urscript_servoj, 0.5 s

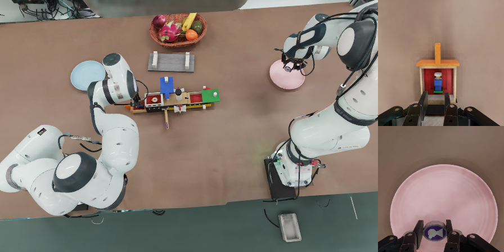R joints -7 11 -4 -142 1 154 29, 472 -613 70, -1 0 -100, -65 -76 0, 34. L joints 50 -66 -96 -141 -81 112 -82, 332 214 80, -1 -7 -100, 100 3 -1, 24. Camera -203 -15 1121, 34 -2 -94, -8 -100 -1
servoj([-0.1220, 0.1991, -0.0678, -2.4712, 0.0234, 2.6794, 0.5126]) # right
rq_move(152) # right
servoj([0.8754, -1.1590, -1.6672, -2.4541, -1.4158, 1.9513, -1.4262]) # left
rq_move(182) # left

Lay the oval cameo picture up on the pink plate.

servoj([-0.1256, 0.2058, -0.0668, -2.4751, 0.0321, 2.6911, 0.5034]) # right
rq_move(255) # right
servoj([0.8829, -1.1628, -1.6749, -2.4653, -1.4307, 1.9570, -1.3900]) # left
rq_move(184) # left
